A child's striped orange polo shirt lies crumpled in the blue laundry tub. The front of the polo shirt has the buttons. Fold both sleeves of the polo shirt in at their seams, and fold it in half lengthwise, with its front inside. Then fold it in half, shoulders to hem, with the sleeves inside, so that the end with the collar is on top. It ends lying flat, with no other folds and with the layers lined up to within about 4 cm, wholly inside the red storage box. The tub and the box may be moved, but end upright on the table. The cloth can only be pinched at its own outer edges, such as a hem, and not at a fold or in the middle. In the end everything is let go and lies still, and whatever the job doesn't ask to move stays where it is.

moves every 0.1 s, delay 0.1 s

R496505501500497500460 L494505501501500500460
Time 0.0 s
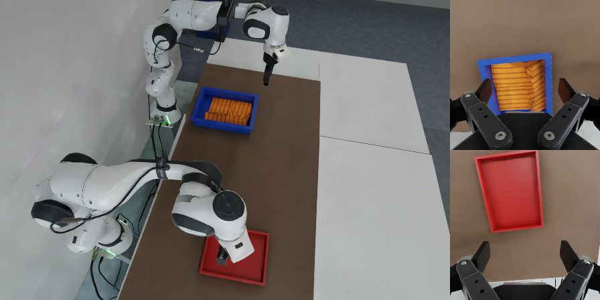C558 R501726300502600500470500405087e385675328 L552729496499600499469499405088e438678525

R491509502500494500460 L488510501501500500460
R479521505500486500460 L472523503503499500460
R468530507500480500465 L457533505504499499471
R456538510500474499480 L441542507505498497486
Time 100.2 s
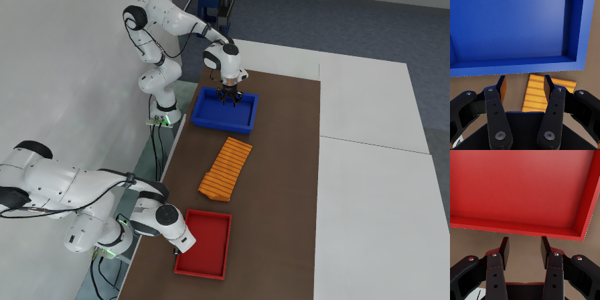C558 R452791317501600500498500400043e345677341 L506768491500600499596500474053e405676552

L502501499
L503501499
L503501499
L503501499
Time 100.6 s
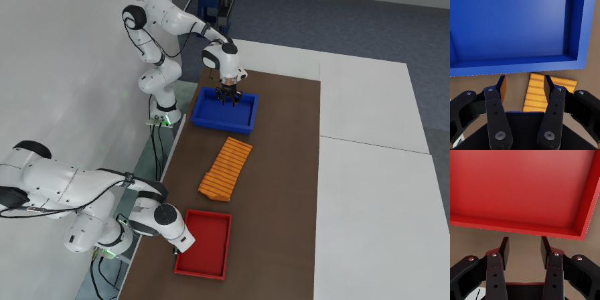C558 R452791317501600500499500400043e344677341 L505767491500600499596499473053e405676553

L503501499
L503501499
L503501499
L503501499
L503501499
R506502507 L503501499
R511503514 L503501499
R523505532500502501500 L503500499
R535506549500504501500 L503499499
R546508563500506500500 L503499500
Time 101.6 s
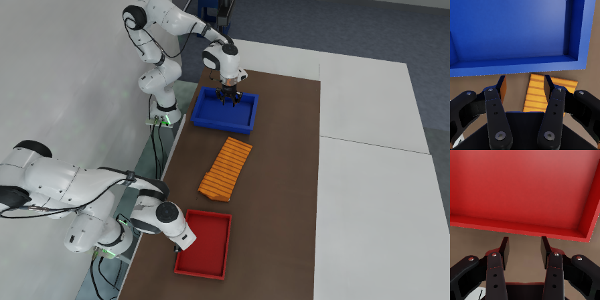C558 R453791320501600501499501400043e345677341 L505768491500600500596500473053e405676553

R553510570500506500500
R555512573500507500500
R556513573501507501500
R557513573501507501500
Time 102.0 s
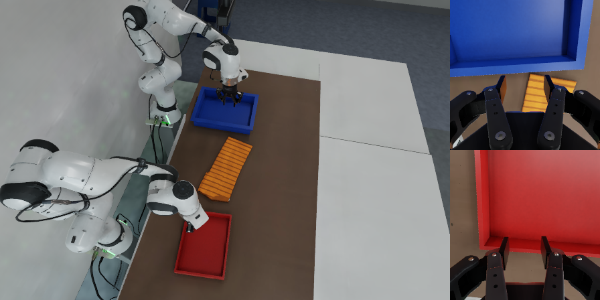C558 R466792341501600499494499400043e358674340 L506768491500600500596500473053e406676552

R557513573501507500500
R556513571500507500500
R555514568499506500500
R547520555499505499500
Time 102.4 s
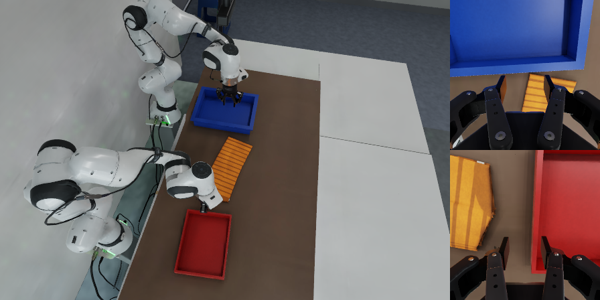C558 R479795362500600501487501401043e376674340 L506768491500600500596500474053e406676552

R540525543499504499500
R528532526499503499500
R519536514
R513534507
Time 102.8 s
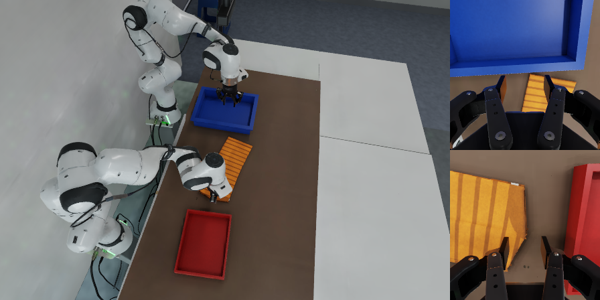C558 R487800374498600501484501401043e390677339 L506768491500600500596500474053e405676552

R510531505498501498500
R508527504498501497500
R508524503498500497500
R507519503498500497500
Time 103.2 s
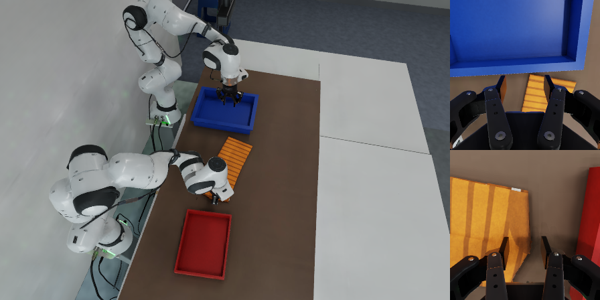C558 R489811375497600502483501401043e398679338 L506768491500600500597500474053e405676552

R506516502498500497500
R506510502498501497500
R506507502498501496500
R506504502498500496500
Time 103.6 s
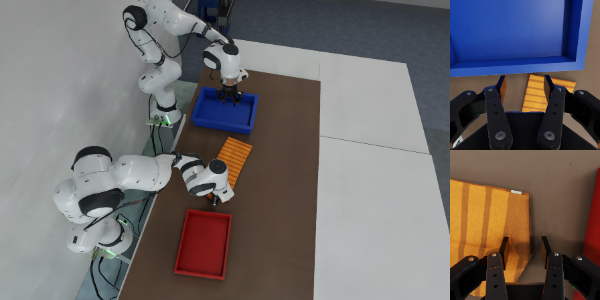C558 R489814375497600502483502401043e401681337 L506768491500600500597500474053e405676552

R506504501498500496500
R505504501497500497500
R504504501497500497500
R503504502498500498460
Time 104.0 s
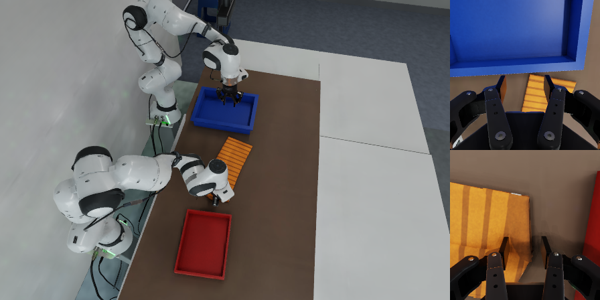C558 R490814375498600502483501401043e401681337 L506768491500600500597500474053e405676552

R502503502499500499460
R501502500500500499460
R501502497500501500471
R500503498500501500487
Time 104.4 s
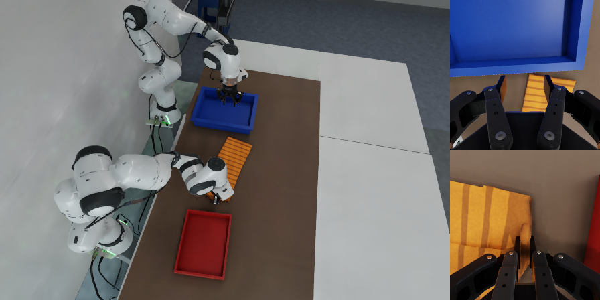C558 R491814376500600500483500401012e401681338 L506768491500600500597500474053e405676552

R499503499500500500488
R499503499500500500488
R499503499
R499503499
R499503499
R499502499
R499502499
R499502499
R499502499
R499502499
R499502499
R499502499
R499502499
R499502499
R499502499
R499502499
R499502499
R499502499
R499502499
R499496499500498502490
R499490498500496504490
R498474497501490508490
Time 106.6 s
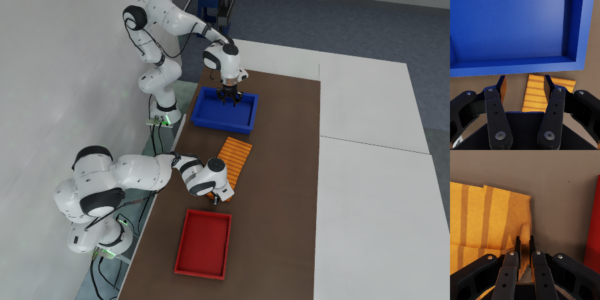C558 R491815376501600500483500401012e401681338 L506768491500600500596500474053e405676552

R498458495501485512490
R495444491503483514490
R493434488504484514490
R481433476504489511490
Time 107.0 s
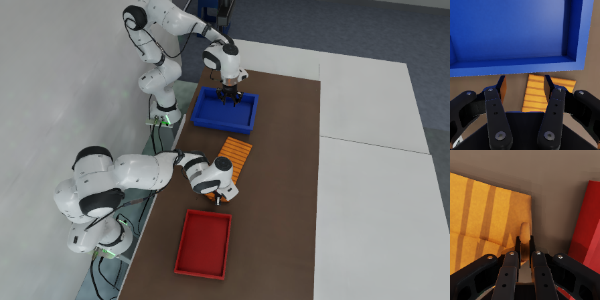C558 R490808372491600499496498400012e401681337 L506768491500600500596500474053e405676552

R469435465504493508490
R464445461503497506490
R462453460503498504490
R461461463503499503490
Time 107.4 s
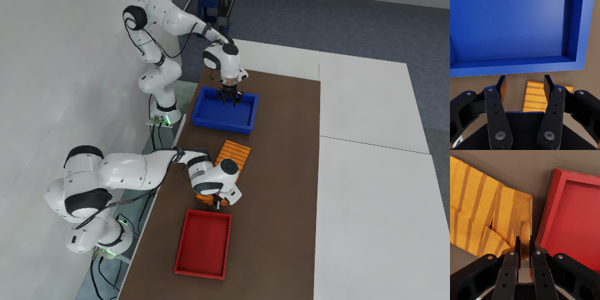C558 R487795361482598499502499400012e393678336 L506768491500600500596500474053e405676552

R467470475503499502490
R470474474503499501490
R472476471503499501490
R471476465504499501490
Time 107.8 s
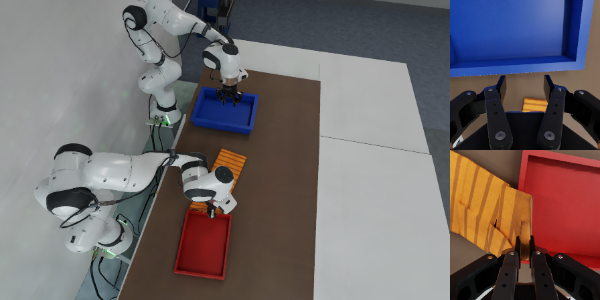C558 R481790350481598498501498400012e385675336 L506768491500600500596500474053e405676552

R475478473504499501490
R475478472504499501490
R475478471504499500490
R475478466504498500490
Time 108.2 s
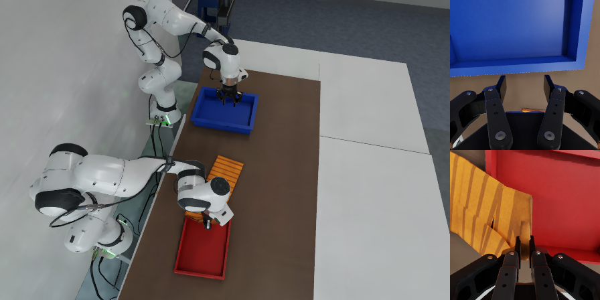C558 R477788339480598498501498400012e380674336 L506768491500600500596500474053e405676552

R477479473504498500490
R477479471503498500490
R478479469503498500490
R477479463503498500490
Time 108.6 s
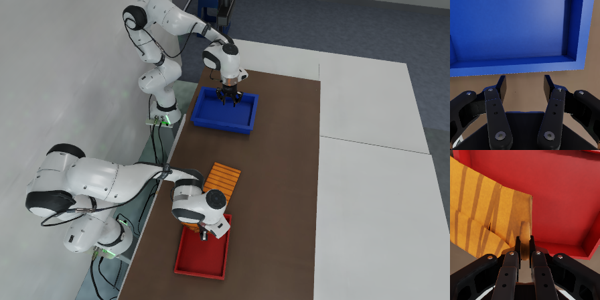C558 R473787328480598500500500400012e376674335 L506768491500600500596500474053e405676552

R479480469502498500490
R481480467
R483480465500497501490
R484480460499497501490
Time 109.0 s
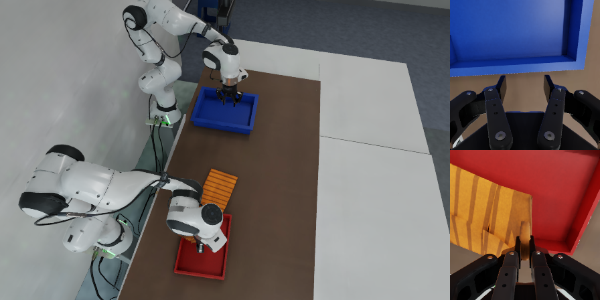C558 R471786317481598501499501400012e374674334 L506768491500600500596500474053e405676552

R486481468500497501490
R489480467500497500490
R491479465500497500490
R494478460499497500490
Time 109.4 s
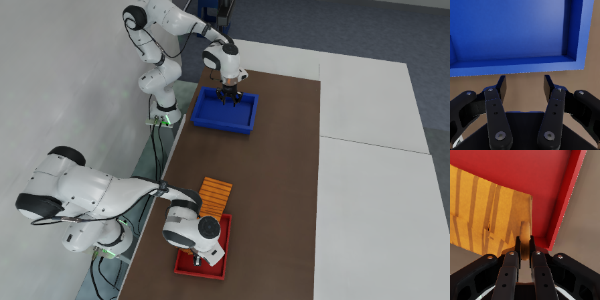C558 R468786304480598499500499400012e374674333 L506768491500600500596500474053e405676552

R496479467500497500490
R497480465500497501490
R498482463500497501490
R499483458500497502490
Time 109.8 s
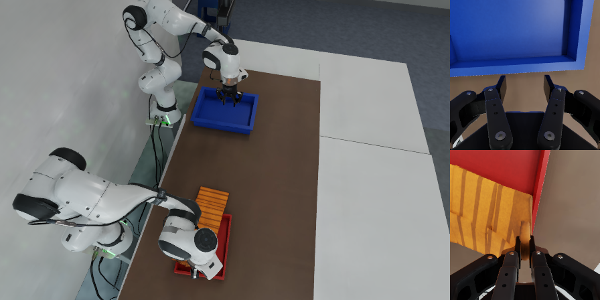C558 R467783292481598497500497400012e374674332 L506768491500600500596500474053e405676552

R500485466501497502490
R502486464501497502490
R502485462501497502490
R502484457500498502490
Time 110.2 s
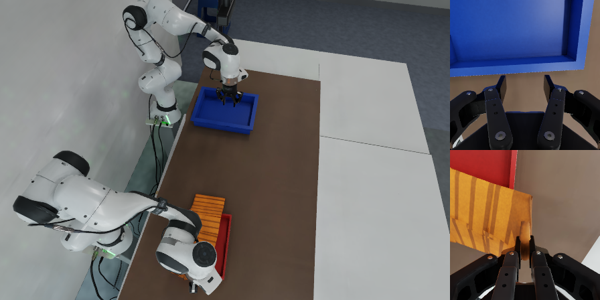C558 R466782282481598495500495400012e376674330 L506768491500600500596500474053e405676552

R502485464
R502485466
R502485470501497501490
R502485472501497501490
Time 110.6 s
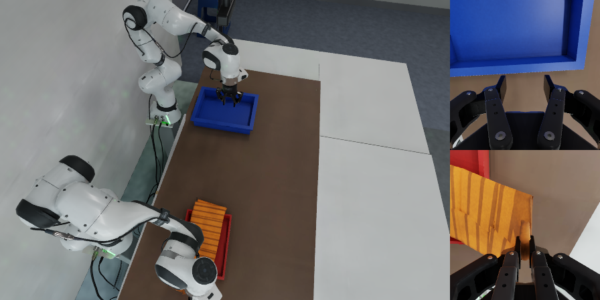C558 R466782269480598494500493400012e380674326 L506768491500600500596500474053e405676552

R501485475501497501490
R502485479501497501490
R502486484501497501490
R502486487501497501490
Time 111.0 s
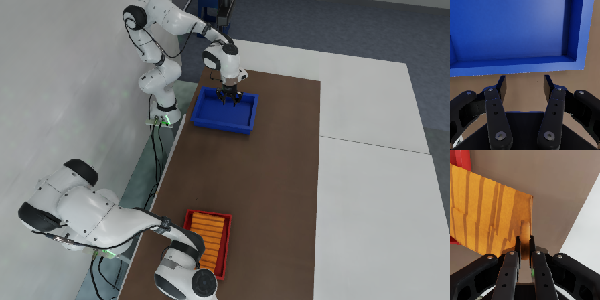C558 R466781261480598493500492400012e382675324 L506768491500600500596500474053e405676552

R502486489502498501490
R501486490502498501490
R501486490502498501490
R500486490502497501490
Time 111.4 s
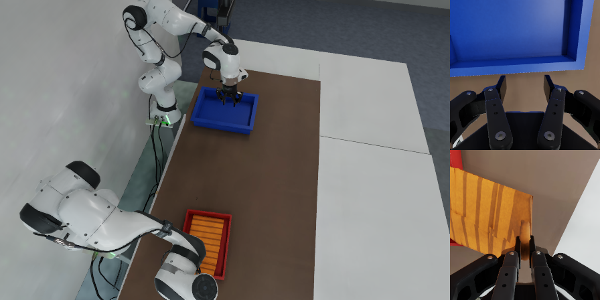C558 R466781257480598492500492400012e383675323 L506768491500600500596500474053e405676552

R500486492501497501490
R500486495501497501490
R501486497502498501490
R501486499502498501490
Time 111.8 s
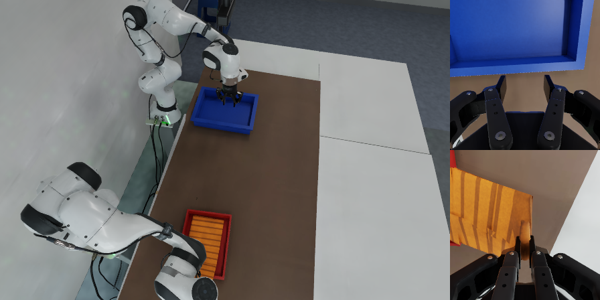C558 R466781255480598492500492400012e384676322 L506768491500600500596500474053e405676552

R501486499502498501490
R500486500502498501490
R500486500502498501490
R500487501
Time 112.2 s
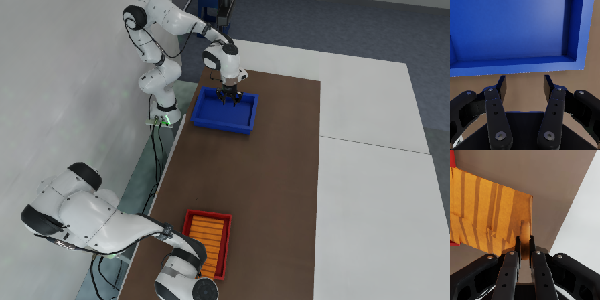C558 R466780255480598492501492400012e384676322 L506768491500600500596500474053e405676552

R500491502
R500496503
R500499504
R500501504
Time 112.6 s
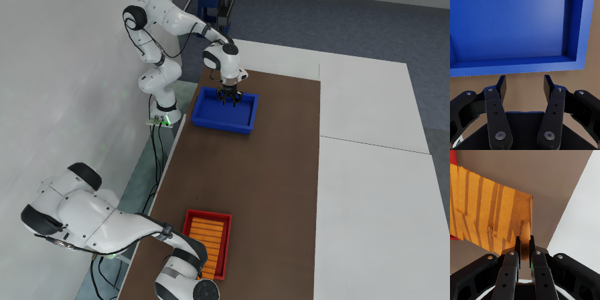C558 R466777254478597492502492400012e384676322 L506768491500600500596500474053e405676552

R501501504
R501501504
R500501503
R500501502
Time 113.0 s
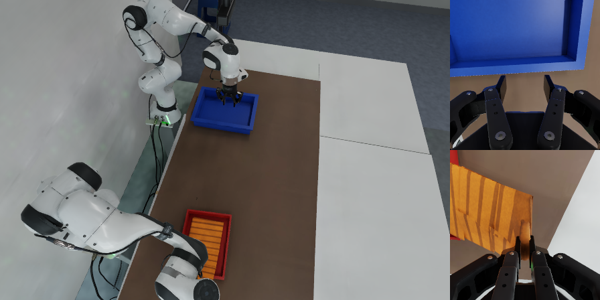C558 R466777254478597492502493400012e384676322 L506768491500600500596500474053e405676552

hold
hold
hold
hold
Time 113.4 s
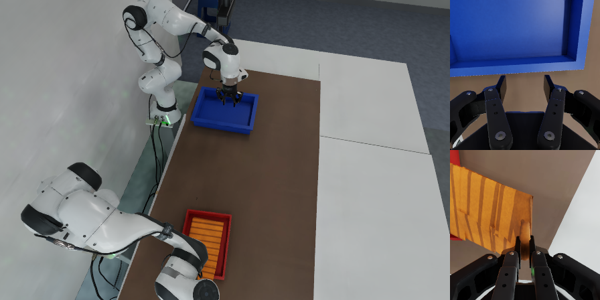C558 R466777255479597493502493400012e384676322 L506768491500600500596500474053e405676552

R501497507499500500490
R503494514498500500490
R508484531495501501490
R512475546492502502490
R515466559488503502490
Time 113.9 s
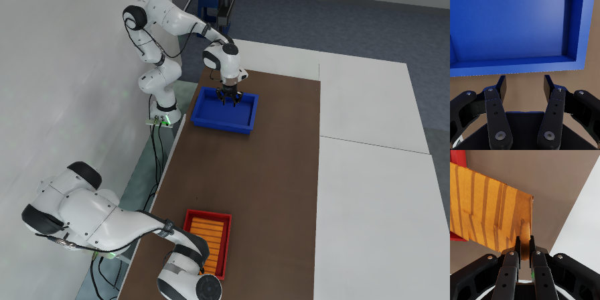C558 R469777259478597493502493400012e384676323 L506768491500600500596500474053e405676552

R516460563485503503490
R513460562482503503490
R511461560481503503490
R510468559478504503490
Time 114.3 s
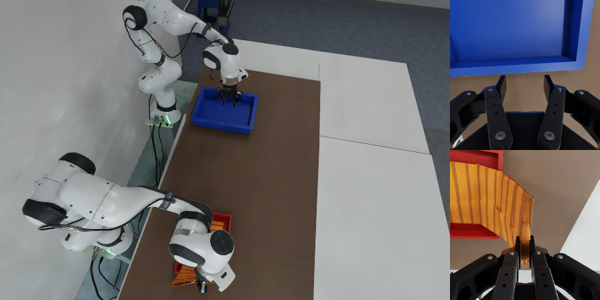C558 R474767281475595483501483401012e381675329 L506768491500600500596500474053e405676552

R509473559476504503490
R509486559475504502490
R510496559475504501490
R512513555476504501490
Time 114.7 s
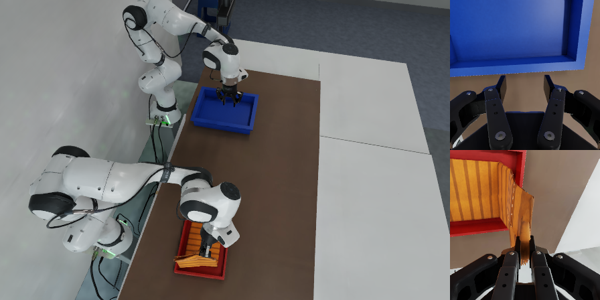C558 R476761303470589466499464407012e381674334 L506768491500600500596500474053e405676552

R515526552477504501490
R518539549478504501490
R520546547480504501490
R521549542482504500490
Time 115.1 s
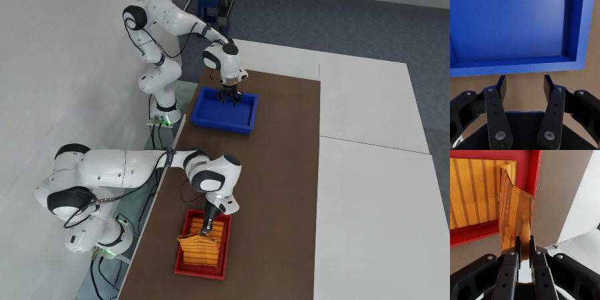C558 R476767320468581451497448415012e386675336 L506768491500600500596500474053e405676552

R521550539484504499490
R520549534486504497490
R519548531488504497490
R518545527489504496490
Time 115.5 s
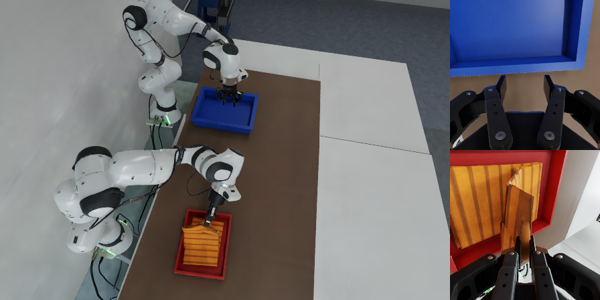C558 R479783334465573442495437423012e402681337 L506768491500600500596500474053e405676552

R517541524490504495490
R516536519492503495490
R516531516493503494490
R515523510494502494490
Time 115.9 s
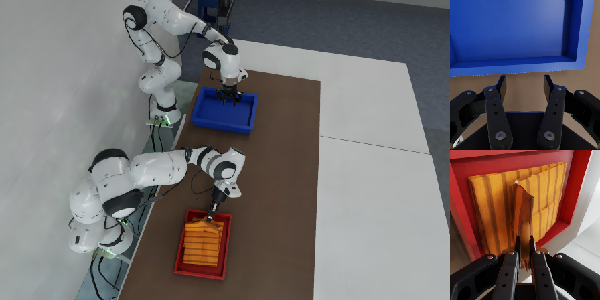C558 R480796342463570440491432427012e413688339 L506768491500600500596500474053e405676552

R515517507495501494490
R514511503495500495518
R513508501496499495518
R513506499496499496518
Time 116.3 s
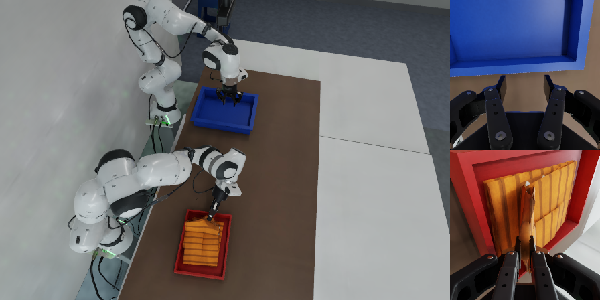C558 R481801345462570439487431429012e417691340 L506768491500600500596500474053e405676552

R513505499496499496510
R513505499496499495500
R513504499496499496500
R511505499497499496500
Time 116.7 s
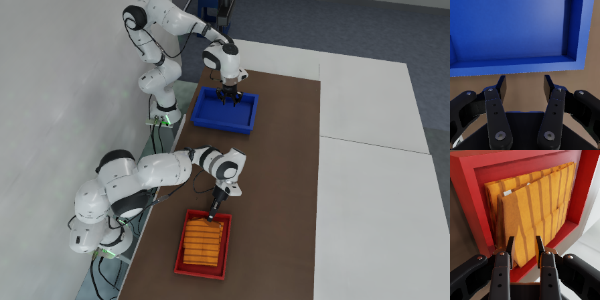C558 R481802345463569438487430430029e418691340 L506768491500600500596500474053e405676552

R508504500498499498500
R505503500
R502501500
hold
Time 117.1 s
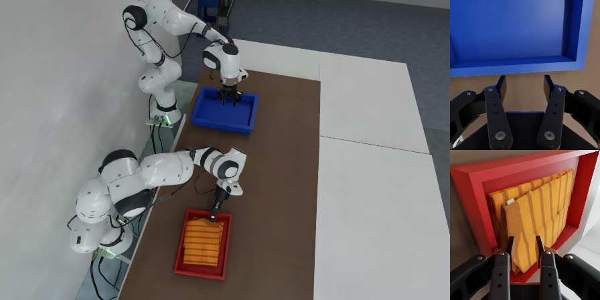C558 R484803345465569436486429431029e419692341 L506768491500600500596500474053e405676552

R502494504
R504489508
R504476519504500498500
R502465528507500497500
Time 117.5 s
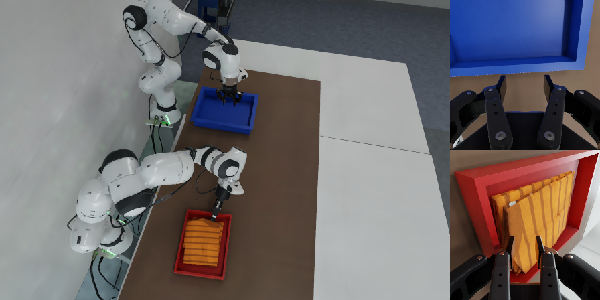C558 R486802347466570437485430431029e419692342 L506768491500600500596500474053e405676552

R490454535517500492500
R476444539526500489500
R463437538534499484500
R453434530538499480500
